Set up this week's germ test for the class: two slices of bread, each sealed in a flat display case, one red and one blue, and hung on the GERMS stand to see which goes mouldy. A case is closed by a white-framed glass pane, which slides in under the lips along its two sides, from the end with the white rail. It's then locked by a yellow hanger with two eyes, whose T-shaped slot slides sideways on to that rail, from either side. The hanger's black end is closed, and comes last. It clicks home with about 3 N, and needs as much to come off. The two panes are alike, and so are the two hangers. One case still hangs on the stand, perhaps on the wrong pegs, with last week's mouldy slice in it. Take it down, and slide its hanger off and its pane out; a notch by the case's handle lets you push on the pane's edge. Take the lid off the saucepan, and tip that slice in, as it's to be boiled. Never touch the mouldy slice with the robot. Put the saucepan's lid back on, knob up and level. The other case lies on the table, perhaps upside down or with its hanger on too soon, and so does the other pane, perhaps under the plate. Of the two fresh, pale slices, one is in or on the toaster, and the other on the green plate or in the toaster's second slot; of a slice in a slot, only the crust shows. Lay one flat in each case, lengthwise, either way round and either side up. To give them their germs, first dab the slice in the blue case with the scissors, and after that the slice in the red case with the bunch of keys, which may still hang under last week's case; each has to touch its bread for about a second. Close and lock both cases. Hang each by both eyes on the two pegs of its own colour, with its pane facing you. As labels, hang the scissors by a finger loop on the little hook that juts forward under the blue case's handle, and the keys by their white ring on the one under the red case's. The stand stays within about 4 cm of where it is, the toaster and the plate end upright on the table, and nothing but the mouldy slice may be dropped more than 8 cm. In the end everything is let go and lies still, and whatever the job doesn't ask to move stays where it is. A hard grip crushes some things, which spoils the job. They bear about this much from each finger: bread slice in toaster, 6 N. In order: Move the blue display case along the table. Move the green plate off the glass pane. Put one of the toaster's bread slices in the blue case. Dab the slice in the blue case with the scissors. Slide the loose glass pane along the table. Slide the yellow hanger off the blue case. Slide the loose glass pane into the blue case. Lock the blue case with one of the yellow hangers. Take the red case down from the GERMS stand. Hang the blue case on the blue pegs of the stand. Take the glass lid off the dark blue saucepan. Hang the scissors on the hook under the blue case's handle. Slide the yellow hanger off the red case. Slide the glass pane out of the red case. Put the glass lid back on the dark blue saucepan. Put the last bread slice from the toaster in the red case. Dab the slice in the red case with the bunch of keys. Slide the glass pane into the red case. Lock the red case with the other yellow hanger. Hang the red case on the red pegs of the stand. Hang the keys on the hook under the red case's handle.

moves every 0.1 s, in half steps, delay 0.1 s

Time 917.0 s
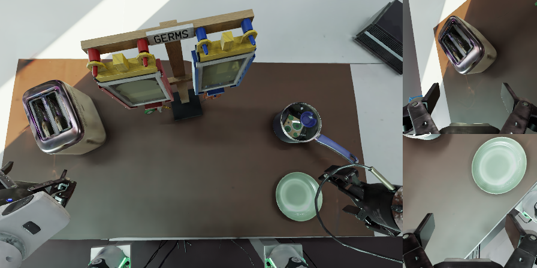C582 R588613228500600500556500417088e625557116 L411602247459578548580555478089e371561115

hold
hold
hold
hold
